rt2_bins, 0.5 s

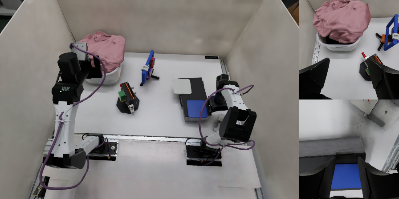R 251 -358 101, 0 -24 -97, -100 -3 1, 48. L 298 313 390, 94 2 -35, 2 -100 -1, 85. Camera -200 26 988, 49 0 -87, 4 -100 2

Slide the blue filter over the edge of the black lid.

0 127 156 128 128 128 129 114 128 128 128 128 128 128 3
